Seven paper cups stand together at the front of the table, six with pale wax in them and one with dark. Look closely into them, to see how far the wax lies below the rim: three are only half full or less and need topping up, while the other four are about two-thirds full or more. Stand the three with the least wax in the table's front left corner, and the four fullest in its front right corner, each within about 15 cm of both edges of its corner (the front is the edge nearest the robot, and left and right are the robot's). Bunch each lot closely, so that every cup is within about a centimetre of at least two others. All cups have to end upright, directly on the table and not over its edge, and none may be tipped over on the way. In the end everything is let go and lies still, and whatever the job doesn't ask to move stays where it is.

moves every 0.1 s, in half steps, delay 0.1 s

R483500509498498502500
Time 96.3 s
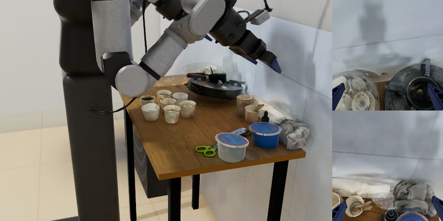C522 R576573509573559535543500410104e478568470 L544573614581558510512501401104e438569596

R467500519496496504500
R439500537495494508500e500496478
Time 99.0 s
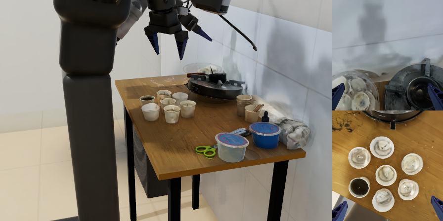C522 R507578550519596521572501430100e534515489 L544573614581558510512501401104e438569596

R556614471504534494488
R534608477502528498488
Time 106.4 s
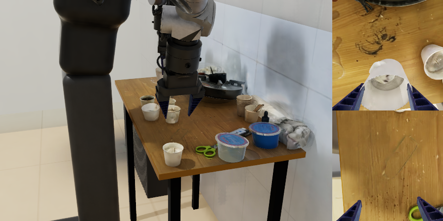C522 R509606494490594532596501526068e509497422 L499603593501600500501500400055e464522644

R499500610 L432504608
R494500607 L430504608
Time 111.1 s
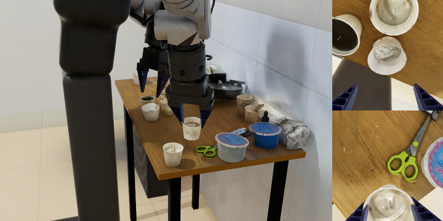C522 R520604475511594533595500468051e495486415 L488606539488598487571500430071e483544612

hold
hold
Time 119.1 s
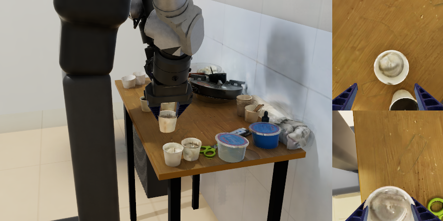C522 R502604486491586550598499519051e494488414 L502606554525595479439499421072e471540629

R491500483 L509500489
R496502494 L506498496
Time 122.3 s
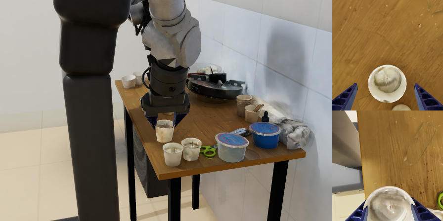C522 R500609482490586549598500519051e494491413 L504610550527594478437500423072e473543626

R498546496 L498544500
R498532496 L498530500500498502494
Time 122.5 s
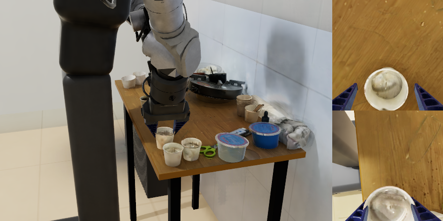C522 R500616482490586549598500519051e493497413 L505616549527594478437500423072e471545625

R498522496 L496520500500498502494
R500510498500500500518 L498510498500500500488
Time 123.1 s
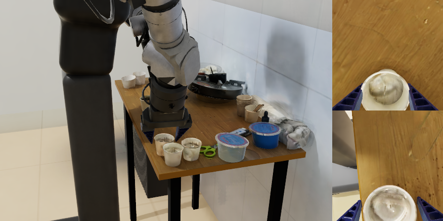C522 R500619482490586549598500519068e493501413 L504620549527594479437500422053e470546624

R500470498 L500458500500500500489
R502452506 L502434504500500500494
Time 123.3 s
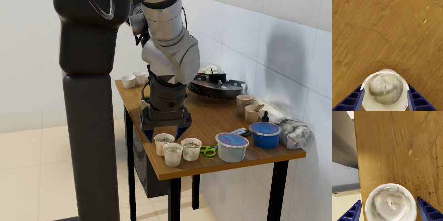C522 R499617481490587549598501519068e493499413 L504617549527594479437500422052e471545625

R505440512 L501422508500500500494e511482509
R509444537500494498500 L503436540498498500494e485472537
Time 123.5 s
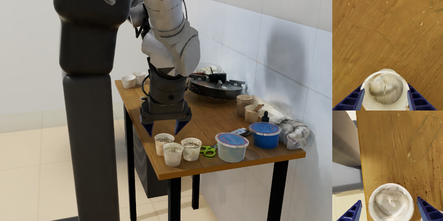C522 R499612481490587549598501519068e494495413 L504610550526594479437500422052e472543626

R511454561500492500500 L502456574498496500504
R517470591502488498500 L499480610500492500500
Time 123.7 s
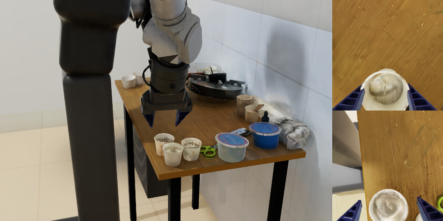C522 R500607485489587548598501520068e494493414 L505604555527594479438500422052e470540630

R518486605502484498500 L494494623498492500500
R515492613504482498500 L480504632500488502500
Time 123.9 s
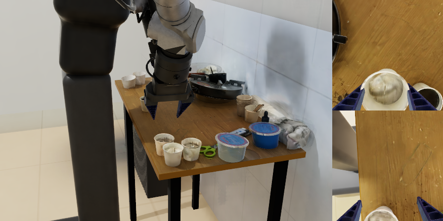C522 R501605495487587547597502524068e497499414 L505602567528594479440500420052e462532639

R513496611502480498500 L472504633500486502500e388414561
R505498610502480498505 L456504626500488502500e387402545
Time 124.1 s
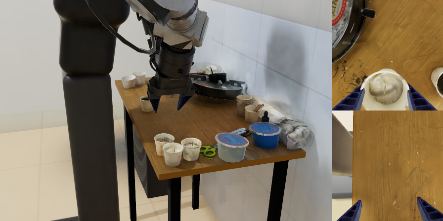C522 R502605503484587547596501529068e500508416 L504603577528594480442500418052e454526646

R497498611502480498505 L446504625500486502500
R482500606500478500500 L429504614500486502500
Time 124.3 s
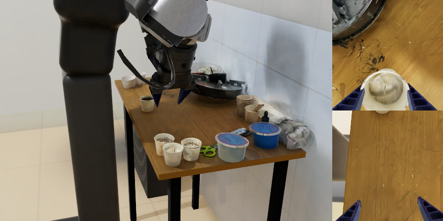C522 R502605518481587546593501537071e507522425 L499603594529594482446500416052e440512651

R474502604500478498500 L419504613500486502500
R466502601500480498500 L406506604500488502500
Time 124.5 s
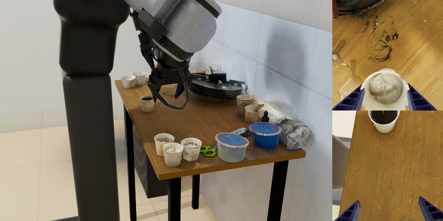C522 R500605529477587545590501544072e513531435 L492603605530594483451500413052e432499652

R457502596500480500500 L400508600502490502500
R457502584500484500500 L395508589500490504500
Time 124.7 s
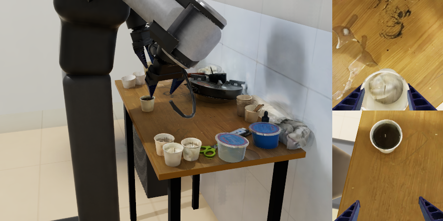C522 R495605539474586543586500551072e517538446 L483603616532593484454500411052e428486650

R458504574500488500500e503544588 L394506585500492504500
R464504557500490498500e496536571 L409504569500494504500
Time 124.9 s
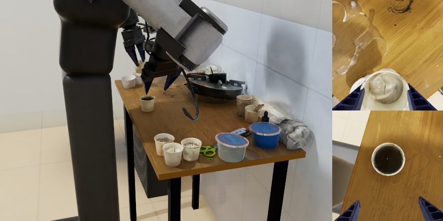C522 R491605548472586542583500555072e518542456 L473604624532594485457500410052e427477647

R472502546500494500500 L426502558
R480502530 L453502540
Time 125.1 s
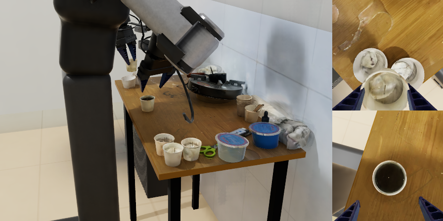C522 R487605553471586541582500557072e518546463 L464604631531594485458499409052e425474645

R488502521498498498500 L468502529502496500500
R495502508 L487498513
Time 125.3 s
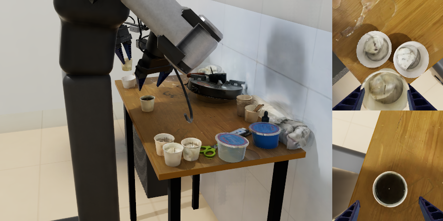C522 R485605556470586541581500558072e518547466 L460604634531594486459500409052e422473644

L496498506
hold
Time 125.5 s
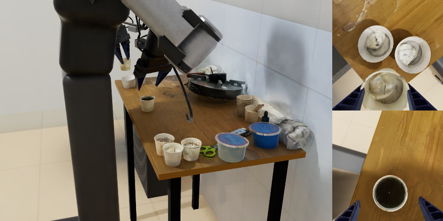C522 R485605557470587541581500558072e518547468 L459604635531594486460500409052e421473644

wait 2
R498514506 L500514502
R493528515 L500528502
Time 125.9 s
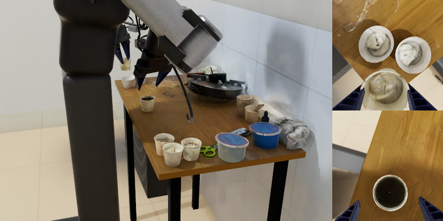C522 R485606557471587540581500558072e518548469 L459605635531594486460500409052e421474644

R487540517 L500544500
R489550513 L502554502
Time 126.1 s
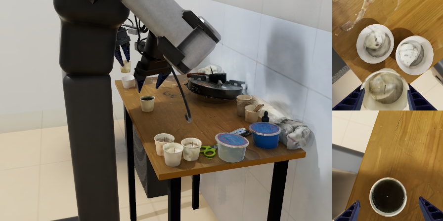C522 R484609559471587540581500558072e517549470 L458608635531594486460500409052e421477646

R493548507 L502550502
R494542500 L500544504
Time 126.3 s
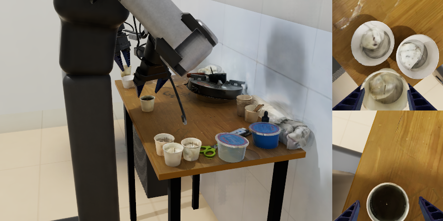C522 R484614560471587540581500558072e515550470 L459614635530594486460499408052e423482648

R496528500500498502494 L498532502
R496518500500498502494 L498524500
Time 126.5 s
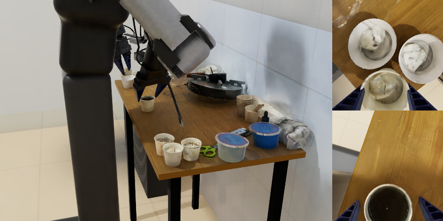C522 R484618560471587540581500559071e514551470 L459617635530594486460500408052e425485649

R496506500500500502488 L496512500500500498514
R496502500500500500488 L498504502500500500510
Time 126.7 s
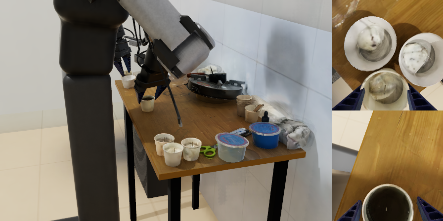C522 R484619560471587540581500559065e514552470 L459619635531594486460500408054e426487650

R498498500502500500488 L500500502500500500506
R496498500502500502488
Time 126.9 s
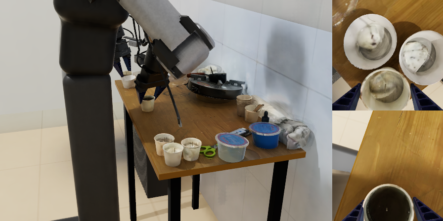C522 R484619560471587540581500559056e514552470 L459620636531594486460500409062e426487650

R498480500500500502488 L500480500
R498460500500500500488 L498460498
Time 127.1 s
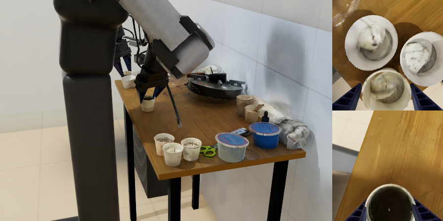C522 R483619560470587540581500559052e514552470 L459619636531594486459500409062e426486650

R502434502502500500494 L502428498
R504422500502500500494 L502408498
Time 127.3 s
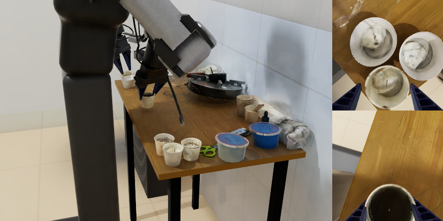C522 R483614560470587540581501559052e515550470 L459614636532594486459500409062e423481648

R533434483502506500494e514482477 L500410498
R557452463502512500504e508480447 L500422494
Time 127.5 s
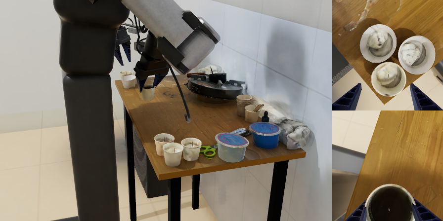C522 R485607559471587540582501558052e517548469 L459604636532594487460500409062e421473644

R581476437500524500500 L500444496
R592488426502532500500 L504462498
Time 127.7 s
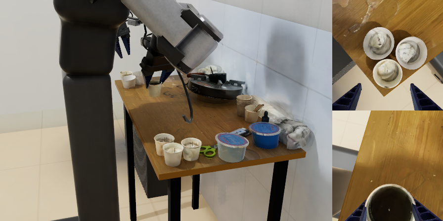C522 R492603554474587542585500553052e518546463 L458597636531594486460500409062e419466640

R591498412502540500500 L504482498
R585500407500544500500 L502494498
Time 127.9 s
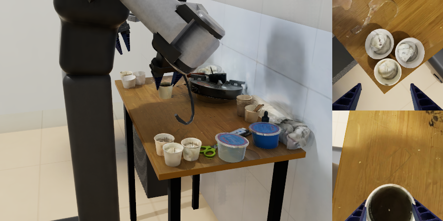C522 R502602546480587545591500541052e516542452 L458594636531594486459500409062e418464638

R568502396500550502500
R555502389502554500500e425456386
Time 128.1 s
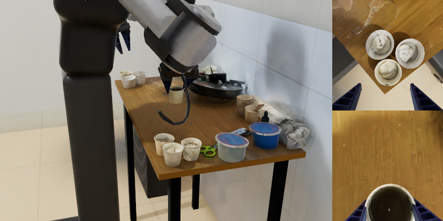C522 R509603538485587547595500530052e514539443 L459593636531594486459500409062e418463638

R532504377500554500500e409444389
R514502374500552502500
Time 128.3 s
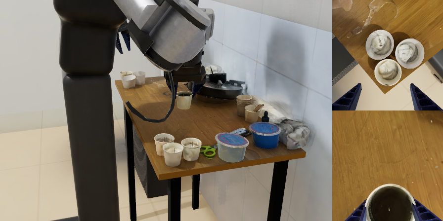C522 R516603523498587550600500505052e504532428 L459593636531594486459500409062e418463638

R496502378500544502500
R485504383500536500500
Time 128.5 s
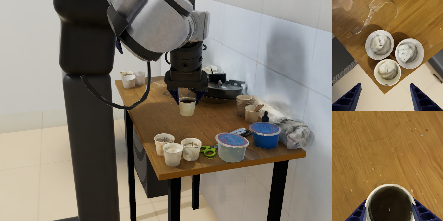C522 R518603514505587550600500490052e497526420 L459593636531594486460500409062e418463638

R478504403500526500500
R478502422500518502500
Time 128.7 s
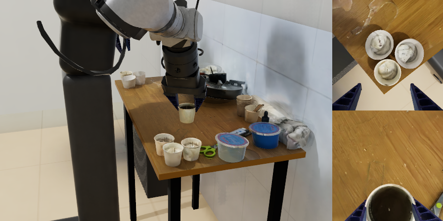C522 R517604501512586549597499476052e489514413 L459593635531594486460500409062e418463638

R484500447500510502500
R487502463498506502500
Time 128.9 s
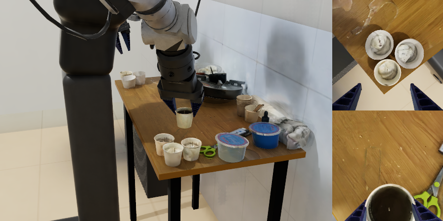C522 R515604492516586548595500469052e486503410 L459593635531594486460500408062e418463638

R495502484e492486499
R498500496
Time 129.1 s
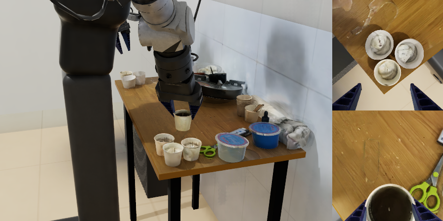C522 R514604489516587547595500467052e485499410 L459593635531594486460500408062e418463638

hold
hold
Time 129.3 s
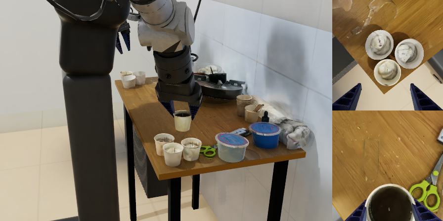C522 R514604489516587547594500467052e485499410 L459593635531594486460500408062e418463638

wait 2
R498514502
R498530502
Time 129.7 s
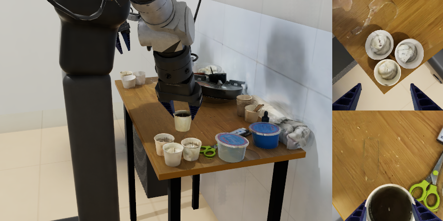C522 R514604488516587547594500467052e485499410 L459593635531594486460500408062e418463638

R500546498
R502554498
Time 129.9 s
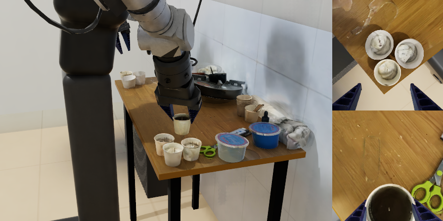C522 R514608489516587547594501467052e483505410 L459593635531594486460500408062e418463638

R502552498
R502544500
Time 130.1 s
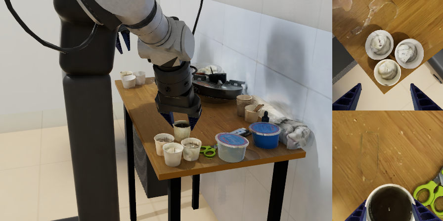C522 R514613489516587547594501467052e481510410 L459593635531594486460500408062e418463638

R502532500
R500522500
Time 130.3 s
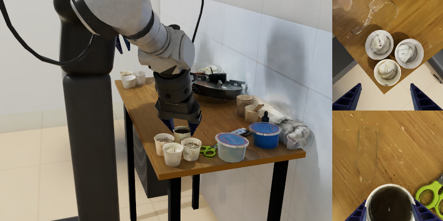C522 R514617489516587547594501467052e480514410 L459593635531594486460500408062e418463638

R500510498500498498517
R500504500500498498517
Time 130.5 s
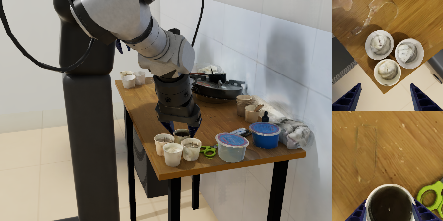C522 R514619489516587547594501467054e480516411 L459593635531594486460500408062e418463638

R500500500500500500511
hold
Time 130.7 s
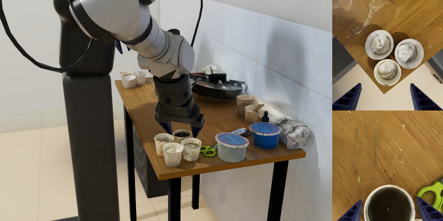C522 R514619489516587547595500468067e480516411 L459593635531594486460500408062e418463638

R500482498
R500464498
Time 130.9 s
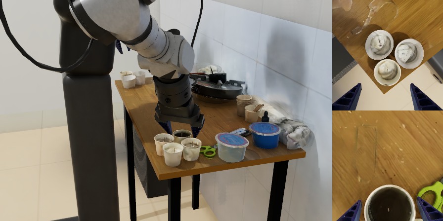C522 R514619489516587547595500467068e480515410 L459593635531594486460500408062e418463638

R493438485
R488422471
